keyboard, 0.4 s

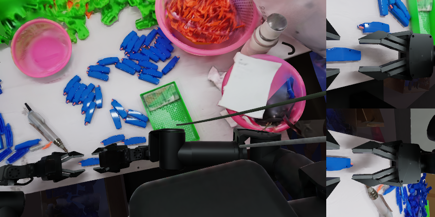R -234 837 -27, -86 49 -14, -16 0 99, 44. L -297 839 -35, 70 70 11, 15 0 -99, 44. Camera 886, 0 98 19, 100 0 0

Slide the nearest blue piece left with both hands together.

R> d6 r16 w1 j4 L> a6 r16 s1
